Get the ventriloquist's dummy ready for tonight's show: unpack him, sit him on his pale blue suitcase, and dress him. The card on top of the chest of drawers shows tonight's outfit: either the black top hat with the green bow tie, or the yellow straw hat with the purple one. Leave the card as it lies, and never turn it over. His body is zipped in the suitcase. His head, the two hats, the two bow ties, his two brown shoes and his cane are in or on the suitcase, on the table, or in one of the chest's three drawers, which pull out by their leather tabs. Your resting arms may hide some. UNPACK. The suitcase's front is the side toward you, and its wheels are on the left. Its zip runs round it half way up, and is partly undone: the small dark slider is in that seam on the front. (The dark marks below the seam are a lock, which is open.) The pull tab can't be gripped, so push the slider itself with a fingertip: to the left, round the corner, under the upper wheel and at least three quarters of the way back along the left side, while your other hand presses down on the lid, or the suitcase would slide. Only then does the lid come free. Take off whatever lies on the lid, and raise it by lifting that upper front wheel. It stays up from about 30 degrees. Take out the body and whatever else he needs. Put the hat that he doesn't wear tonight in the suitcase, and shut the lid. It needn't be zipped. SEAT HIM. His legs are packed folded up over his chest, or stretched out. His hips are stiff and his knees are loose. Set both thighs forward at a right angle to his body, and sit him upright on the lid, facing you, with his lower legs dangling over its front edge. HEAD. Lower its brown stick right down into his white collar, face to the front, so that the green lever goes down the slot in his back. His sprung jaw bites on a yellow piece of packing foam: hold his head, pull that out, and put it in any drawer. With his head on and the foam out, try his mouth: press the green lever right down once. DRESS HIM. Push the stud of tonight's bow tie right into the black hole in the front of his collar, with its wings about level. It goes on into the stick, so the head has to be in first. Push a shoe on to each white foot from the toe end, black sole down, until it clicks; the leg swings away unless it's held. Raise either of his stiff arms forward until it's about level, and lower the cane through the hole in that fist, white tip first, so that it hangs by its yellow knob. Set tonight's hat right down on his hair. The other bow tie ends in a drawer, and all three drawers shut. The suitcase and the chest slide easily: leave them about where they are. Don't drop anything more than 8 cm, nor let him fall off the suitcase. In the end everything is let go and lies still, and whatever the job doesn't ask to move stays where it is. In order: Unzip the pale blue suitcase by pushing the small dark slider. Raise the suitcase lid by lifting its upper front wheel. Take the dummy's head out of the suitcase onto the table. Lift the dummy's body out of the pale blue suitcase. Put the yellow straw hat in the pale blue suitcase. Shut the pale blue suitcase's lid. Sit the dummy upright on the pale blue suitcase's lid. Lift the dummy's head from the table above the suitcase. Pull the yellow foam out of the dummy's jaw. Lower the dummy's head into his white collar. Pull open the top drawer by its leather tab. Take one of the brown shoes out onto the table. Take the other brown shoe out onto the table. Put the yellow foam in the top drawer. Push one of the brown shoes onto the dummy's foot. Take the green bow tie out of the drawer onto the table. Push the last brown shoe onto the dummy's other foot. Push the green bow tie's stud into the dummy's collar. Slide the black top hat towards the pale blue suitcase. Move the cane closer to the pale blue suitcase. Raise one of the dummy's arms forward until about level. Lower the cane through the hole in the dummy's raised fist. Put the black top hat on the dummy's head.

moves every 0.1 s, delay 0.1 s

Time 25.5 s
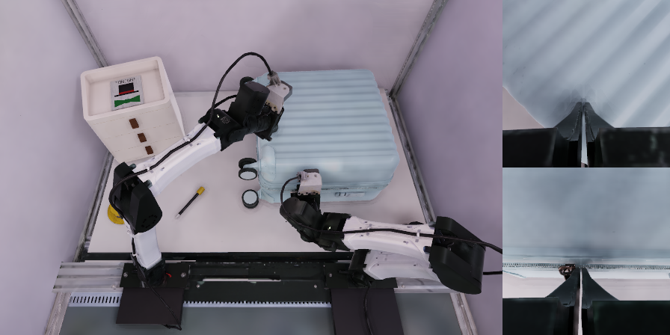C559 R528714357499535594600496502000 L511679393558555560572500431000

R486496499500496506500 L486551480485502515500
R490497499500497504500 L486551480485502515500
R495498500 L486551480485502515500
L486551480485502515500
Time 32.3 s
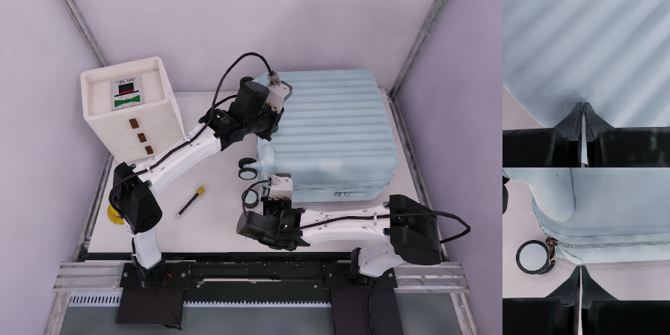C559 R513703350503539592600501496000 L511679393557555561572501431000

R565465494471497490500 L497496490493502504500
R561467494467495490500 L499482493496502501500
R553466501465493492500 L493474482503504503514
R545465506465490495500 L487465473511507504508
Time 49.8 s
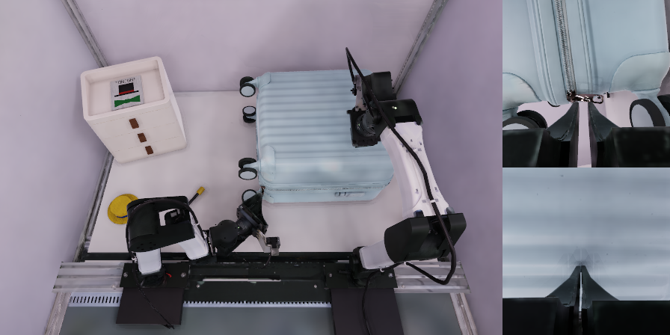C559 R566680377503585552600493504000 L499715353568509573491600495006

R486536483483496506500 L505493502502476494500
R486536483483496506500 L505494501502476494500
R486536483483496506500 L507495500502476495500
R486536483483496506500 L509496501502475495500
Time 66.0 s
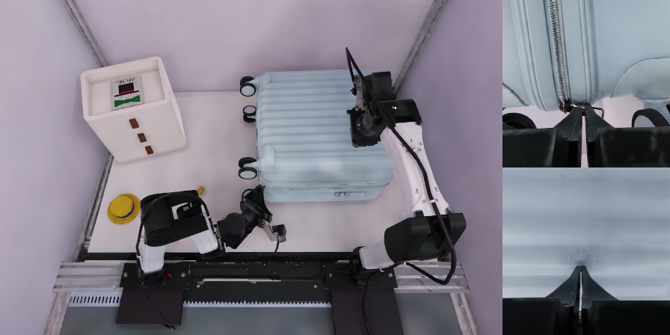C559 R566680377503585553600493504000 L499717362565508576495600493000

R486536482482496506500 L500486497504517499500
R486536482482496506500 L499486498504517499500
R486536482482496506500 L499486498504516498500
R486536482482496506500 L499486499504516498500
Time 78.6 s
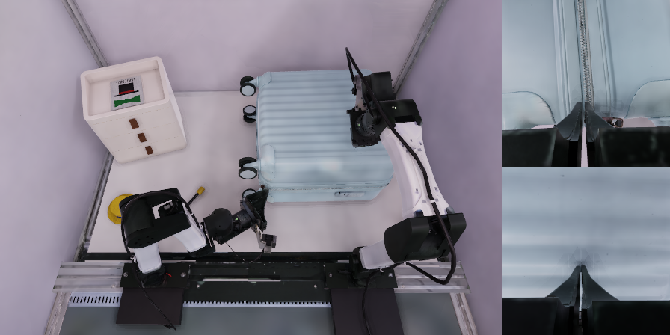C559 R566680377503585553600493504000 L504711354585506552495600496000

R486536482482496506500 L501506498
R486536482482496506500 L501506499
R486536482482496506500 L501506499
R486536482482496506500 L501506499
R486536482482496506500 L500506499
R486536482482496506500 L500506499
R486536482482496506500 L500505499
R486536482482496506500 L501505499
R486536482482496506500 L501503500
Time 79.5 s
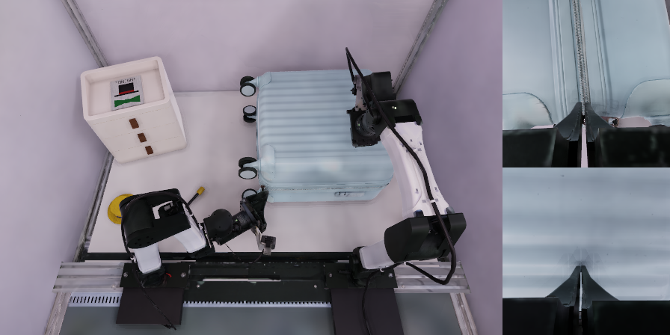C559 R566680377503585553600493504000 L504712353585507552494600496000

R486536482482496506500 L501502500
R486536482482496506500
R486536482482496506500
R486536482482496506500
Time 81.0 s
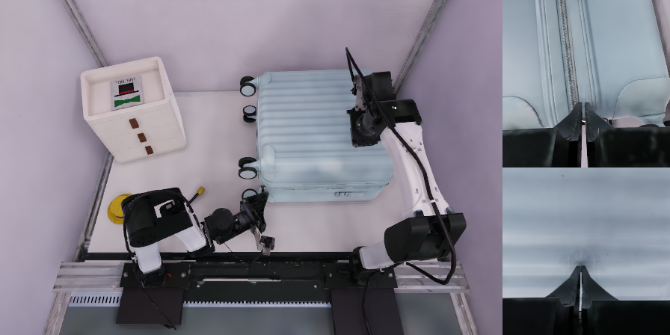C559 R566680377503585553600493504000 L504715354586511550491599495000

R486536482482496506500 L505491506502499497500
R486536482482496506500 L505490506502499497500
R486536482482496506500 L505486506502499496500
R486536482482496506500 L504487505502499496500
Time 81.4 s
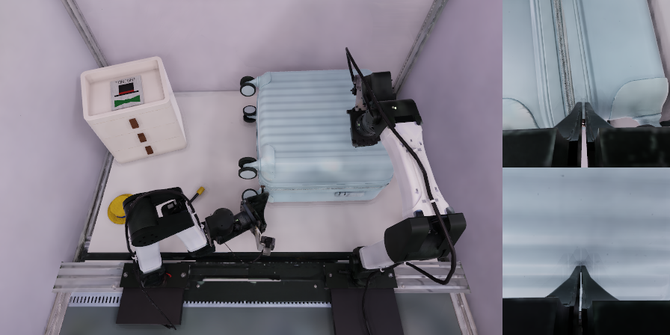C559 R566680377503585553600493504000 L505715354586511550491599495000

R486536482482496506500 L502491503502499497500
R486536482482496506500 L500494501
R486536482482496506500 L500495501
R486536482482496506500 L500495501
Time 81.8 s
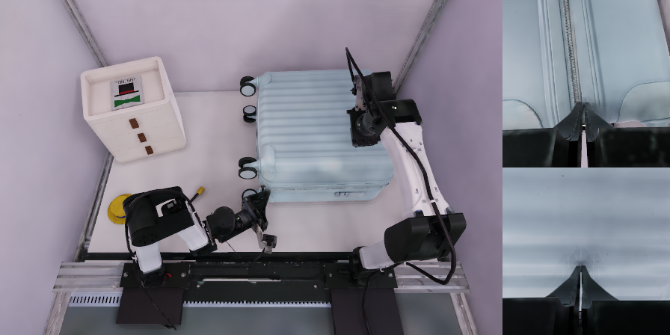C559 R566680377503585553600493504000 L505714355586509551492600495000

R486536482482496506500 L500495501
R486536482482496506500 L500496501
R486536482482496506500 L500497501
R486536482482496506500
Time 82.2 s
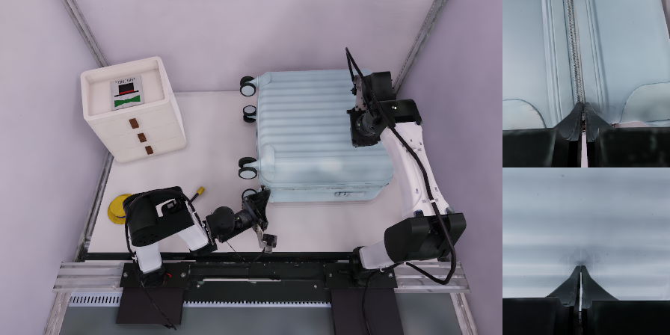C559 R566680377503585553600493504000 L505713355586508551493600496000

R486536482482496506500
R486536482482496506500
R486536482482496506500
R486536482482496506500 L499500500
R486536482482496506500 L498500501500502500500
R486536482482496506500 L497500501500504501500
R486536482482496506500 L495500502500506501500
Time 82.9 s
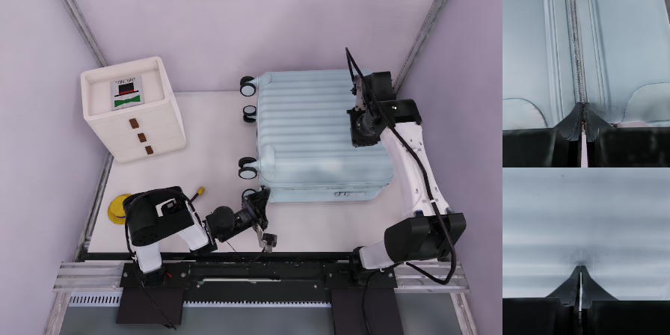C559 R566680377503585553600493504000 L505713356586508550493600496000

R486536482482496506500 L494500501500507501500
R486536482482496506500 L491502502500506501500
R486536482482496506500 L489503504500505501500
R486536482482496506500 L487503506500504501500
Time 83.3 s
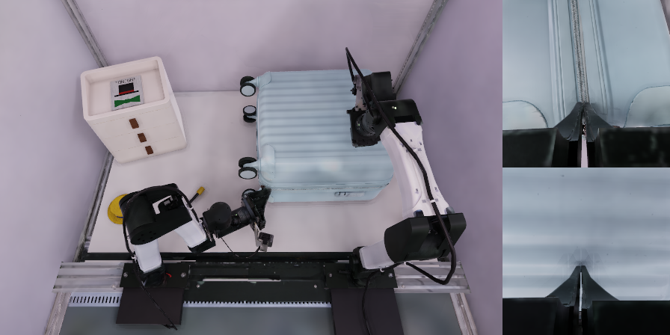C559 R566680377503585553600493504000 L506712355590507542494600496000

R486536482482496506500 L486503508500503501500
R486536482482496506500 L484503510500502502500
R486536482482496506500 L483503511500501502500
R486536482482496506500 L482503512501500502500
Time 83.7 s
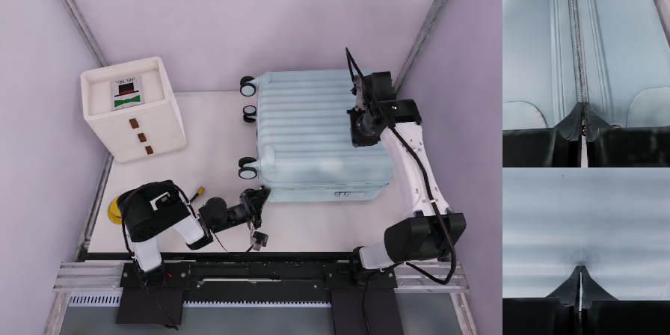C559 R566680377503585553600493504000 L505712355594507533494600497000

R486536482482496506500 L482503513501499502500
R486536482482496506500 L481503514501498501500
R486536482482496506500 L481503515501498501500
R486536481482496506500 L480503516501497501500
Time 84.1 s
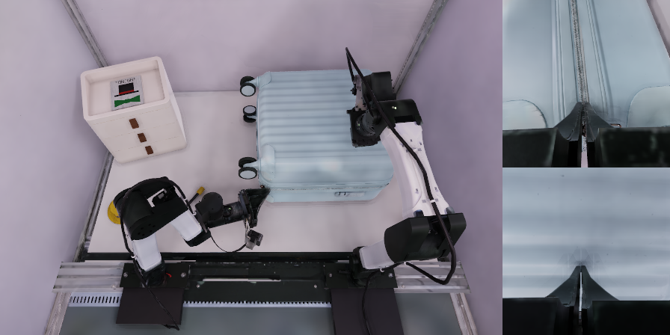C559 R566680377503585553600493504000 L505712355596507526493600497000

R486536482482496506500 L480503518501497501500
R486536482482496506500 L480503519501496501500
R486536482482496506500 L480503520502496501500
R486536482482496506500 L481503520502496501500
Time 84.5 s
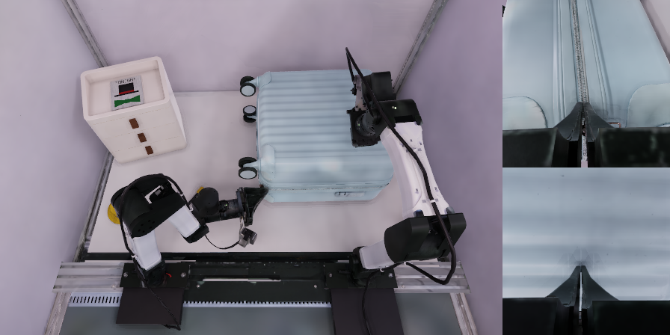C559 R566680377503585553600493504000 L503712356598507517494600497000

R486536482482496506500 L482502520502496501500
R486536482482496506500 L485502519502497501500
R486536482482496506500 L488503517502499501500
R486536482482496506500 L490502515501501501500
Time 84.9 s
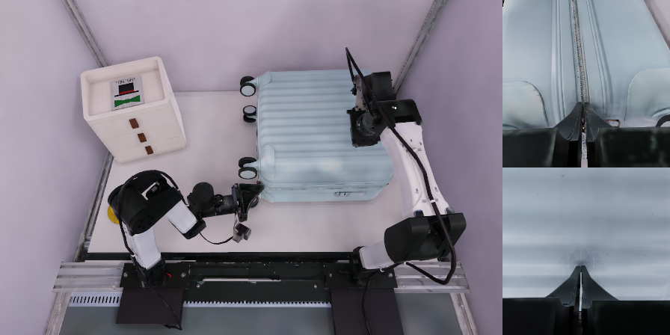C559 R566680377503585553600493504000 L500712358598507516494600498000

R486536482482496506500 L493502512
R486536482482496506500 L496504510
R486536482482496506500 L498506508
R486536482482496506500 L498507508499497502500
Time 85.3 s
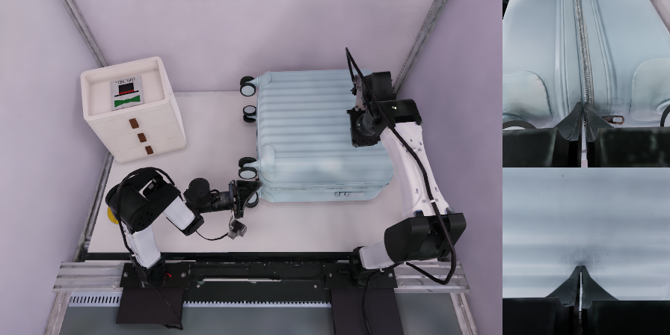C559 R566680377503585553600493504000 L498711360599505513495600500000

R486536482482496506500 L498507508499497502500
R486536482482496506500 L498507508499497502500
R486536481482496506500 L498507507498497502500
R486536481482496506500 L499507507498497502500
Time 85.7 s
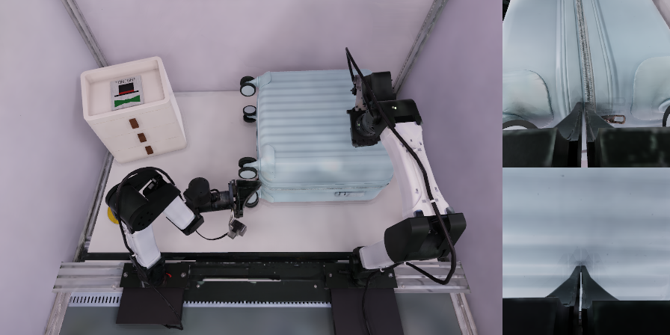C559 R566680377503585553600493504000 L498711361599505513495600502000

R486536482482496506500 L499508506498497502500
R486536482482496506500 L499508505497497502500
R486536482482496506500 L499508505497497502500
R486536482482496506500 L499508505497497502500
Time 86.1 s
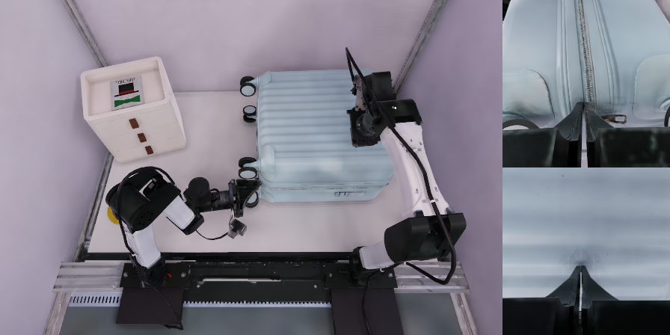C559 R566680377503585553600493504000 L498711361599505513495600502000

R486536482482496506500 L499508502497496502500
R486536482482496506500 L499508500497495502500
R486536482482496506500 L499509497497493502500
R486536482482496506500 L498509495497492502500
R486536481482496506500 L497509494496491502500
R486536481482496506500 L496509492496491502500
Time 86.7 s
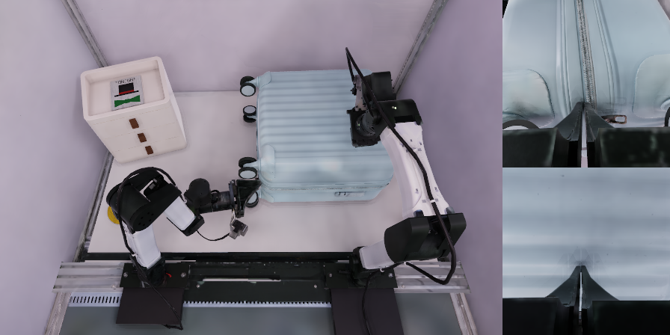C559 R566680377503585553600493504000 L498711361598505518495600503000

R486536482482496506500 L496509491496494502500
R486536482482496506500 L496509491495496502500
R486536482482496506500 L496509491495498502500
R486536482482496506500 L496509491495499502500
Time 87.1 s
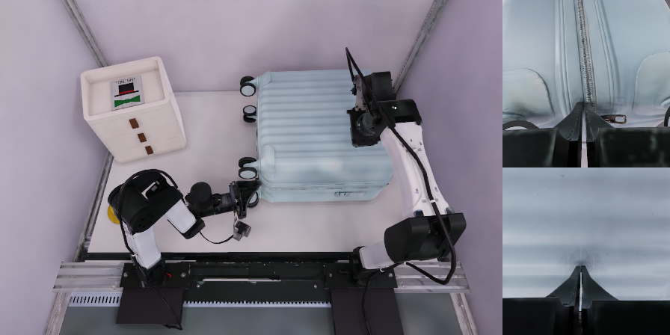C559 R566680377503585553600493504000 L498711361597505522494600503000

R486536482482496506500 L497509492495499502500
R486536482482496506500 L498509493495500502500
R486536482482496506500 L499509494495500502500
R486536482482496506500 L500509495495501502500
R486536482482496506500 L500509495495501502500
R486536481482496506500 L500509495495501502500
R486536482482496506500 L501509493495501502500
R486536482482496506500 L501509493495501502500
R486536482482496506500 L501509493495501502500
R486536481482496506500 L501509494495501502500
R486536482482496506500 L500509495495501502500
R486536482482496506500 L500509495495500502500
R486536482482496506500 L500509496495500502500
R486536481482496506500 L498509493495500502500
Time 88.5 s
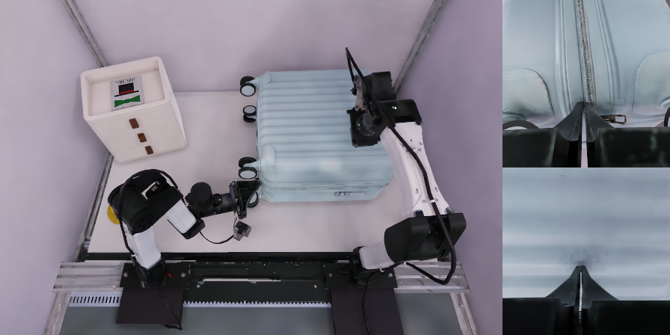C559 R566680377503585553600493504000 L498711361597505522495600503000

R486536482482496506500 L496509491496499502500
R486536482482496506500 L496509491496499502500
R486536482482496506500 L494509489496499502500
R486536482482496506500 L493508487496500502500
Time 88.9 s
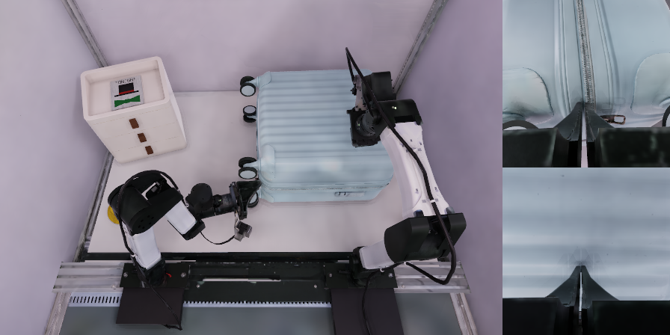C559 R566680377503585553600493504000 L498711361597506524494600501000

R486536482482496506500 L493507487497500501500
R486536482482496506500 L495501488
R486536482482496506500 L498498490
R486536482482496506500 L498496491501503499500
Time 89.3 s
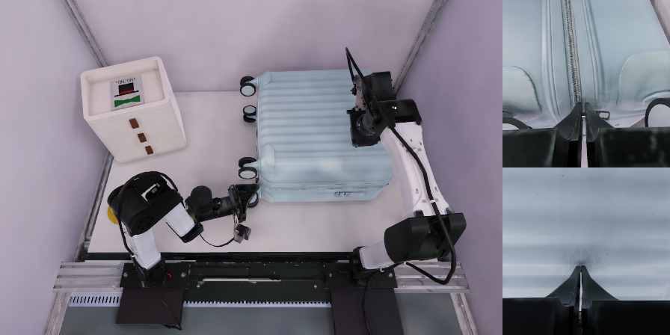C559 R566680377503585553600493504000 L497714360596509526492600497000

R486536482482496506500 L499496490502503499500
R486536482482496506500 L499496490502503499500
R486536482482496506500 L499496491502503499500
R486536482482496506500 L500494493502503498500
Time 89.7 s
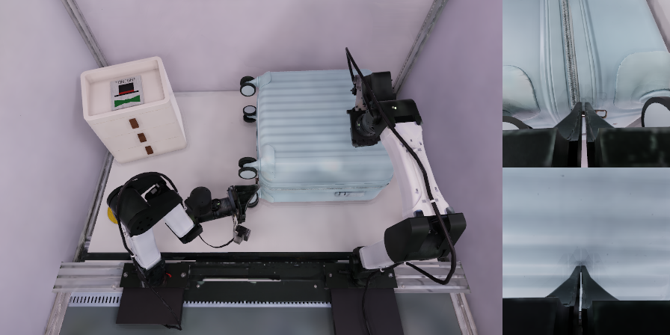C559 R566680377503585553600493504000 L496715359596510526491600496000

R486536481482496506500 L501493496503502498500
R486536482482496506500 L502494497502502498500
R486536481482496506500 L501497498
R486536482482496506500 L501499498
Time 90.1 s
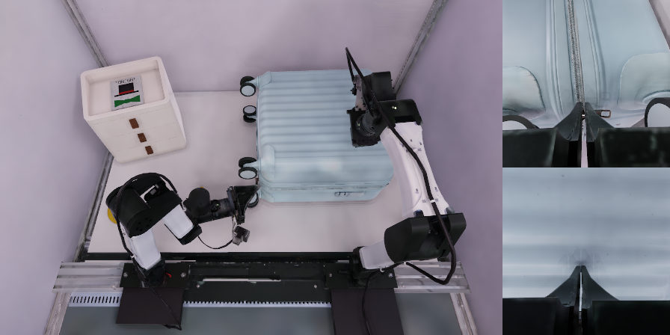C559 R566680377503585553600493504000 L496713358597507525493600498000

R486536482482496506500
R486536482482496506500
R486536482482496506500
R486536482482496506500
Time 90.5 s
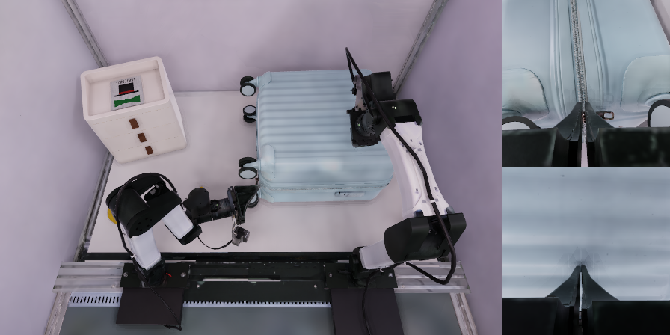C559 R566680377503585553600493504000 L496713358597507524494600498000

R486536481482496506500
R486536482482496506500
R486536482482496506500
R486536482482496506500
R486536482482496506500
R486536482482496506500 L500501501
R486536482482496506500 L500501502500501501500
R486536481482496506500 L501502504
R486536482482496506500 L502501506500503501500
R486536482482496506500 L502501508500504501500
R486536482482496506500 L503501510500504501500
R486536482482496506500 L504500513501504500500
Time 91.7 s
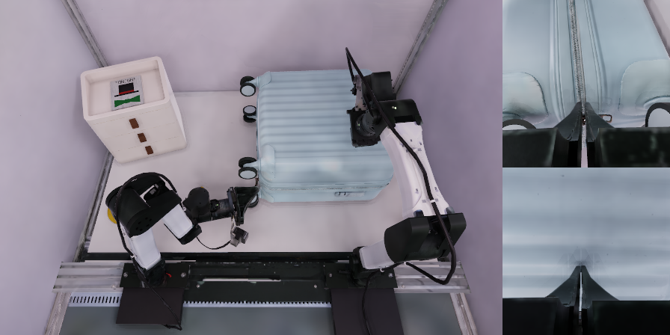C559 R566680377503585553600493504000 L496713357598507520493600498000

R486536482482496506500 L506499514501504500500
R486536482482496506500 L505501512501503500500
R486536482482496506500 L504501510
R486536481482496506500 L503501508
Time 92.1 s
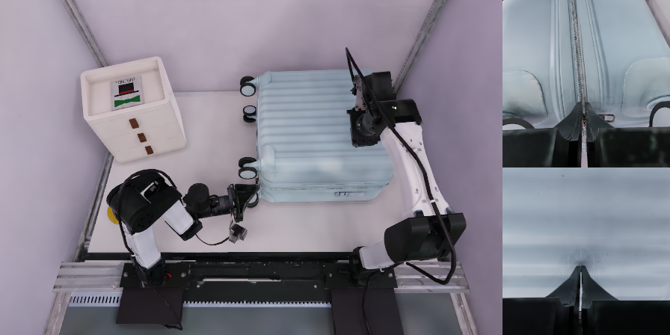C559 R566680377503585553600493504000 L497713358598507517494600498000

R486536482482496506500 L503499509
R486536482482496506500 L503498510
R486536481482496506500 L503498510
R486536481482496506500 L502499509
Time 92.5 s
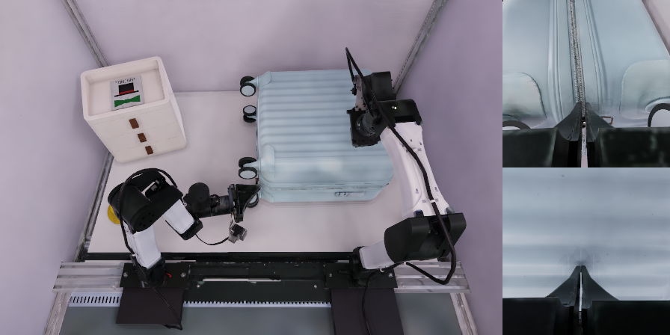C559 R566680377503585553600493504000 L498713359598506516494600499000

R486536482482496506500 L500501505
R486536482482496506500 L500502502
R486536482482496506500 L500503501
R486536482482496506500
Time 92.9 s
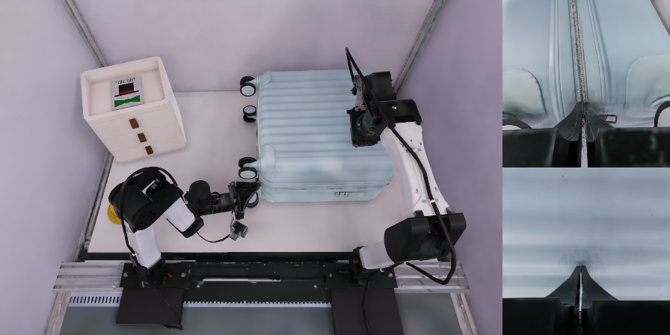C559 R566680377503585553600493504000 L498713360598506517494600499000

R486536481482496506500
R486536482482496506500
R486536482482496506500
R486536482482496506500
R486536482482496506500 L499499501
R486536481482496506500 L499499502500502500500
R486536482482496506500 L498499504500503500500
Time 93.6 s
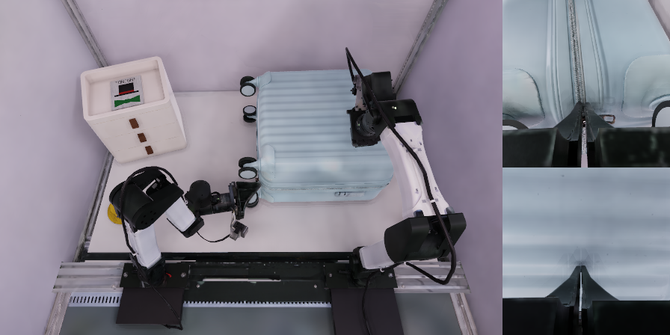C559 R566680377503585553600493504000 L498713360598507517493600499000

R486536482482496506500 L498499506500505500500
R486536482482496506500 L497499508501505500500
R486536482482496506500 L496499511501505500500
R486536482482496506500 L496499512501504500500
